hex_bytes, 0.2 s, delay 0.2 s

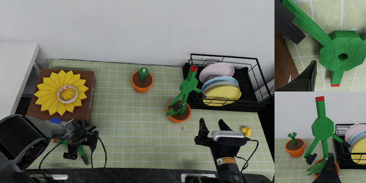R 300 566 195, 1 27 96, 100 1 -1, 58. L -222 841 174, -30 95 1, -11 -2 -99, 98. Camera 893, 7 88 47, 100 -8 0

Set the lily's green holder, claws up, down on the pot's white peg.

8008008008008008006B18017F682380480B800001
